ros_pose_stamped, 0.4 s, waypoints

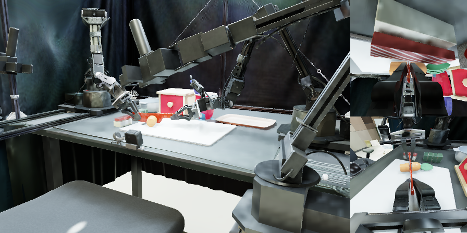R -51 19 41, -41 87 -27, 91 41 -3, 4. L -107 142 35, 31 -67 -68, 90 43 -1, 3. Camera -985 -524 287, 85 48 -22, 50 -87 0
right_pose: {position: {x: -0.0510, y: 0.0188, z: 0.0405}, orientation: {x: -0.439, y: -0.664, z: -0.317, w: 0.516}}
right_gripper: {position: 0.0042}
left_pose: {position: {x: -0.1065, y: 0.1423, z: 0.0346}, orientation: {x: 0.489, y: 0.774, z: -0.218, w: 0.339}}
left_gripper: {position: 0.0031}

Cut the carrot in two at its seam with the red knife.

right_pose: {position: {x: -0.0526, y: 0.0204, z: 0.0402}, orientation: {x: -0.438, y: -0.664, z: -0.317, w: 0.516}}
right_gripper: {position: 0.0000}
left_pose: {position: {x: -0.1066, y: 0.1437, z: 0.0351}, orientation: {x: 0.490, y: 0.773, z: -0.219, w: 0.338}}
left_gripper: {position: 0.0344}
